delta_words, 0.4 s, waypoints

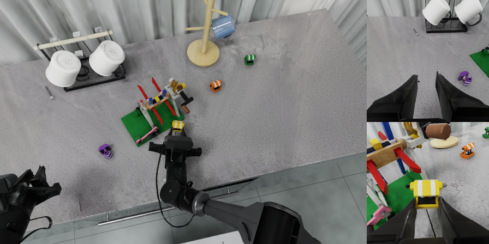R -28 708 272, -3 35 94, 98 19 -4, 29. L -371 581 112, -17 57 80, 98 -1 21, 25. Camera 759, -1 92 40, 100 1 0

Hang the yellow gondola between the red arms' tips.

R left 19 up 3 away 9 tipaway 1 ccw 2 tipright 2 close 29 L right 0 tipaway 0 open 1
